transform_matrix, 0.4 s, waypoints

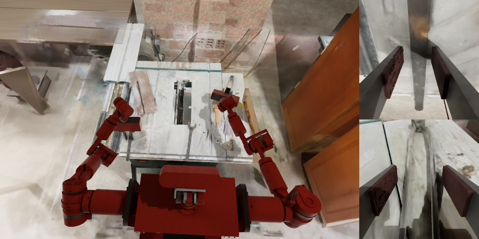R 754 -265 18, 78 -28 -56, -33 -94 0, 51. L 397 328 14, -18 0 -98, 3 -100 -1, 31. Camera -89 27 1156, 48 1 -88, 4 -100 1
right matrix: 0.529 -0.333 0.780 0.754 -0.188 -0.943 -0.276 -0.265 0.827 -0.001 -0.561 0.018; gripper: 0.051
left matrix: 0.984 0.031 -0.176 0.397 0.032 -1.000 -0.001 0.328 -0.176 -0.005 -0.984 0.014; gripper: 0.031

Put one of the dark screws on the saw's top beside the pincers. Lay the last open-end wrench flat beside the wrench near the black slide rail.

right matrix: 0.614 -0.280 0.738 0.714 -0.180 -0.960 -0.214 -0.231 0.769 -0.001 -0.640 0.055; gripper: 0.050
left matrix: 0.984 0.030 -0.173 0.385 0.030 -1.000 -0.005 0.286 -0.173 0.000 -0.985 0.054
